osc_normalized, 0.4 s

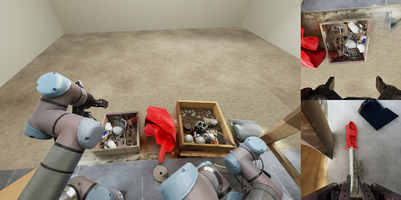R 218 -423 59, 1 -8 -100, -100 -8 0, 14. L 375 370 423, 48 1 -88, -3 100 0, 87. Camera -47 60 922, 69 4 -72, 4 -100 -2

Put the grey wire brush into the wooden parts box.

[-0.005, -0.018, -0.012, 0.000, 0.000, 0.000, 0.35, 0.000, 0.000, 0.000, 0.000, 0.000, 0.000, -0.99]
